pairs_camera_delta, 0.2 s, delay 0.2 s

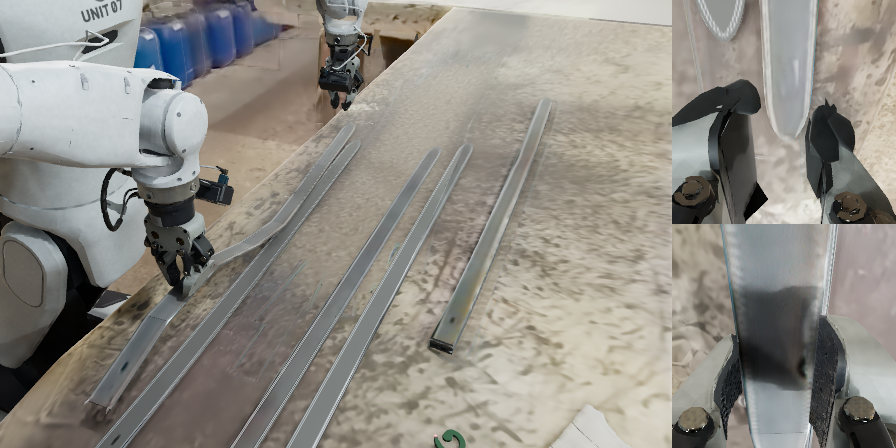R -212 82 807, 0 83 55, 93 20 -30, 30. L 15 -286 1369, 0 84 55, -96 -15 24, 18. Camera 606, 0 -84 -55

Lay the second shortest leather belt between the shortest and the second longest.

R: position x=-15 y=+7 z=-4 rotation rx=+0.0 ry=+0.0 rz=-0.1 grip=-11 | L: position x=-12 y=+11 z=-16 rotation rx=+0.1 ry=+0.3 rz=+0.3 grip=+41
